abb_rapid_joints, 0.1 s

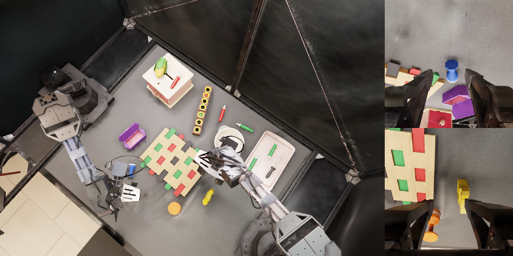R joints -18 2 23 13 69 62, 57 -146 128, -23 -2 -97, 9 -100 0, 42. L joints -28 33 -7 16 89 -150, -139 88 58, 40 23 -89, -47 88 1, 46. Camera -63 -174 1107, 22 18 -96, 61 -79 -1
T_ROB_R: MoveAbsJ [-18.0,1.8,23.4,12.8,69.4,61.5], vmax, fine, tool0;
T_ROB_R: g_MoveTo 41.6;
T_ROB_L: MoveAbsJ [-28.3,32.5,-6.6,15.7,88.6,-149.7], vmax, fine, tool0;
T_ROB_L: g_MoveTo 46.1;

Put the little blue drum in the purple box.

T_ROB_R: MoveAbsJ [-18.0,1.1,34.5,15.3,60.0,57.6], vmax, fine, tool0;
T_ROB_R: g_MoveTo 43.1;
T_ROB_L: MoveAbsJ [-29.1,33.0,-5.7,16.5,89.3,-152.0], vmax, fine, tool0;
T_ROB_L: g_MoveTo 47.4;
